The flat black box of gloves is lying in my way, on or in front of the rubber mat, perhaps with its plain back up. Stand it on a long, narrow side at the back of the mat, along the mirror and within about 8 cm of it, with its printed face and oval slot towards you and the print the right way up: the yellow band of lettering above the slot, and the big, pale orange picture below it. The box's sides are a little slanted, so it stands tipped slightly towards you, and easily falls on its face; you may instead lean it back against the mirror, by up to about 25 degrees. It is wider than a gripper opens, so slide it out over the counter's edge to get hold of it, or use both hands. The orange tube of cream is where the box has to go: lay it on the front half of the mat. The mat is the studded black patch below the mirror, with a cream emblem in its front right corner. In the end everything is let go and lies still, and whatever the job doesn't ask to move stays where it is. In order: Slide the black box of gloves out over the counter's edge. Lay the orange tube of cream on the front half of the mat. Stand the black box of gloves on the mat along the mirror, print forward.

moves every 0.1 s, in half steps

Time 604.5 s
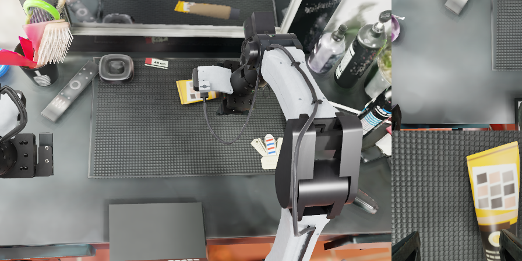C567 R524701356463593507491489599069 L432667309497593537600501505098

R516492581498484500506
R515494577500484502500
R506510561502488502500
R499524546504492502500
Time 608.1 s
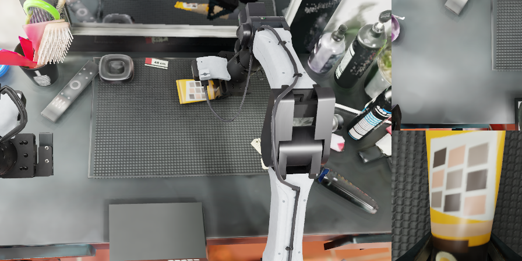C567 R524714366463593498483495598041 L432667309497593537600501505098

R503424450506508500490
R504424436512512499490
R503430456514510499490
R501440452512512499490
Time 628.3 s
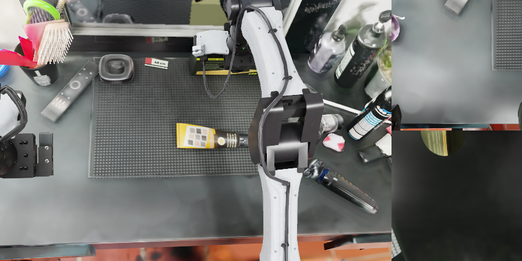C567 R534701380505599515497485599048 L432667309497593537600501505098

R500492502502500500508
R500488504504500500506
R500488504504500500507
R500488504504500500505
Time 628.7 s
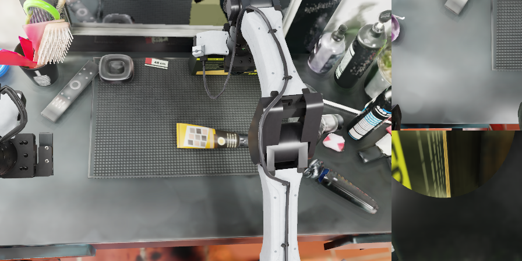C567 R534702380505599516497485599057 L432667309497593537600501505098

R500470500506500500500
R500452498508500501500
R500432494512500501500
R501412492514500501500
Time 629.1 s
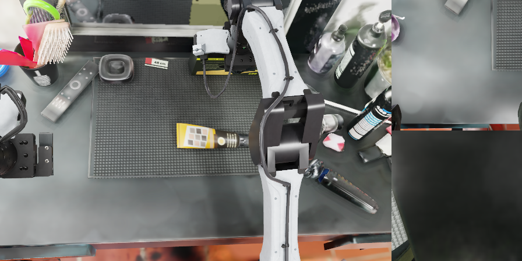C567 R534700380505598517497483599059 L432667309497593537600501505098

R499396486518500501500
R499390484518500501500
R500380478520500501500
R500374474522500502500
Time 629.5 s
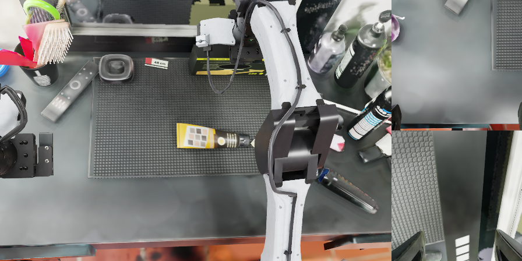C567 R535683378504597525497475597059 L432667309497593537600501505098

R500380476522500502500
R500392474520500501500
R499430482512502499500
R499458490506502498500
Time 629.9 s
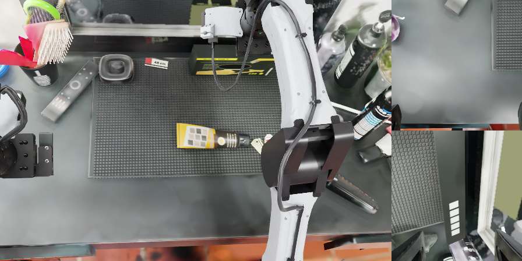C567 R536670375504594532498468595059 L432667309497593537600501505098

R498476496
R496476502506500500500
R494480502506500500500
R494480502506500500500
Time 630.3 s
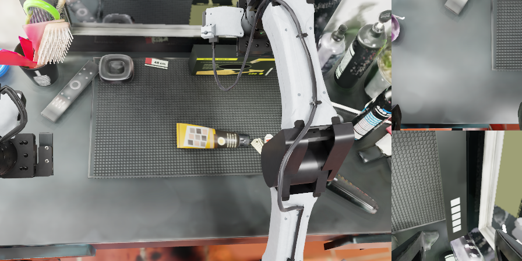C567 R536670374505594532498468595059 L432667309497593537600501505098

R494482502
R494484502
R496488500
R498492498
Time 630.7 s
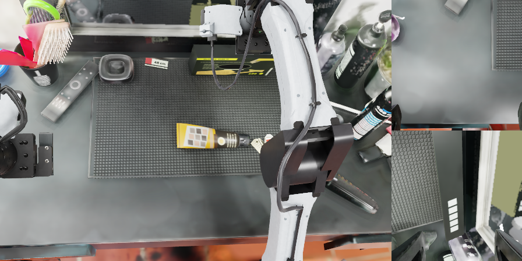C567 R535669375505594534498466594059 L432667309497593537600501505098

R500492498
R500492498
R500496500
hold
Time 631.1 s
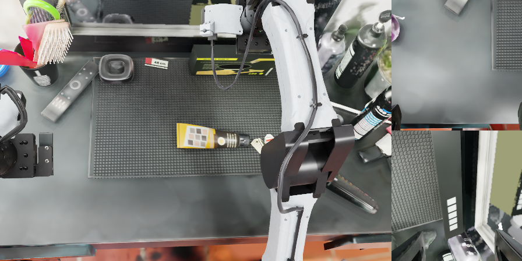C567 R535668375504594535498465594059 L432667309497593537600501505098

hold
hold
hold
hold
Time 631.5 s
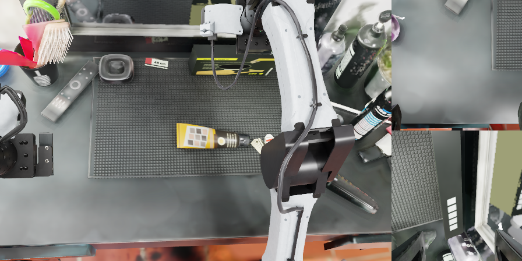C567 R535668375504594535498465594059 L432667309497593537600501505098

hold
hold
hold
hold
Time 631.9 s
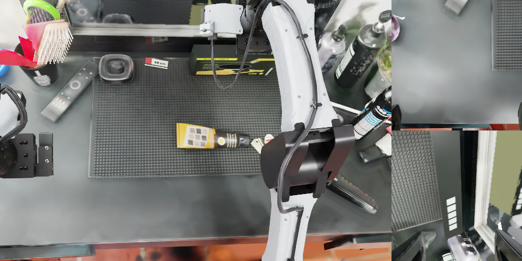C567 R535667375504594535498465594059 L432667309497593537600501505098

hold
hold
hold
hold
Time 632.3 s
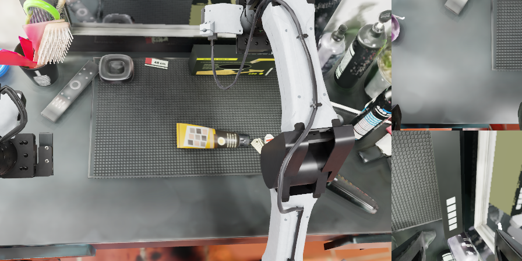C567 R535667375504594535498465594059 L432667309497593537600501505098

done
